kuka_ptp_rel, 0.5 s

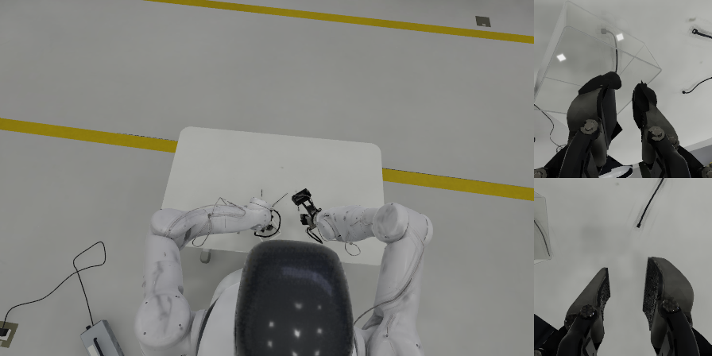R joints 8 -80 -70 -88 41 8 -9, 465 -101 102, 41 34 -85, 63 -78 -1, 29. L joints 26 -70 15 -77 -124 26 41, 426 50 67, 21 -16 -97, 94 -24 24, 10. Camera 26 37 1359, 42 3 -91, 10 -99 2

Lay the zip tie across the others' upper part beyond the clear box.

R: PTP_REL {A1 0.00, A2 0.00, A3 -0.08, A4 -0.12, A5 -0.07, A6 -0.03, A7 -0.08}
R: GRIP(30.4)
L: PTP_REL {A1 4.15, A2 -5.29, A3 1.96, A4 11.28, A5 4.25, A6 -0.60, A7 -7.04}
L: GRIP(10.1)
